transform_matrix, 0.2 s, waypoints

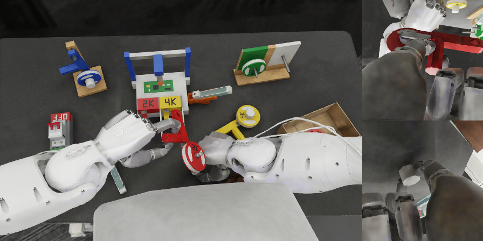R 336 -15 24, -19 29 -94, -84 -55 0, 21, tips -38 -79 197, -36 -108 195, -16 -72 106, 1 -77 95, 21 -84 84. L 372 43 197, 22 -69 -69, 79 -28 54, 17, tips -42 82 195, -41 109 195, -17 71 106, 1 78 96, 18 81 87. Camera 158 26 840, 37 0 -93, -1 -100 0
right matrix: 0.516 -0.836 -0.188 0.336 -0.785 -0.549 0.287 -0.015 -0.343 -0.001 -0.939 0.024; gripper: 0.021; thumb: -0.038 -0.079 0.197; index: -0.036 -0.108 0.195; middle: -0.016 -0.072 0.106; ring: 0.001 -0.077 0.095; little: 0.021 -0.084 0.084
left matrix: 0.569 0.793 0.218 0.372 0.663 -0.285 -0.692 0.043 -0.487 0.538 -0.688 0.197; gripper: 0.017; thumb: -0.042 0.082 0.195; index: -0.041 0.109 0.195; middle: -0.017 0.071 0.106; ring: 0.001 0.078 0.096; little: 0.018 0.081 0.087

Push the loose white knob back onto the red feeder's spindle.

right matrix: 0.500 -0.842 -0.204 0.337 -0.784 -0.540 0.306 -0.016 -0.368 0.007 -0.930 0.038; gripper: 0.007; thumb: -0.038 -0.078 0.198; index: -0.036 -0.107 0.195
left matrix: 0.569 0.793 0.219 0.372 0.663 -0.284 -0.693 0.043 -0.487 0.539 -0.687 0.197; gripper: 0.000; thumb: -0.042 0.081 0.195
